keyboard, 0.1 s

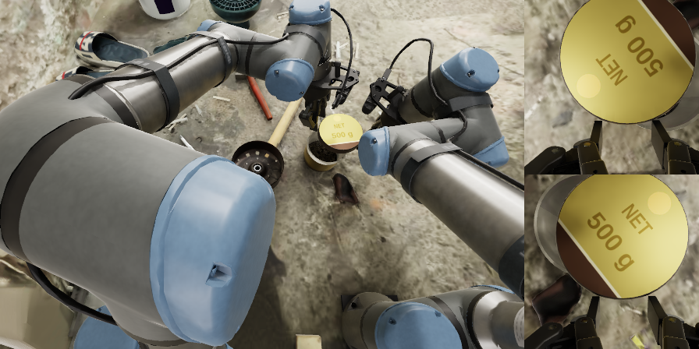R 270 643 362, -22 97 12, 50 1 87, 44. L 151 647 429, 22 97 -12, -49 0 -87, 45. Camera 745, 0 92 39, 100 0 0

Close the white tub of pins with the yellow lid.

R> a8 s7 L> a8 f1 s6 x1
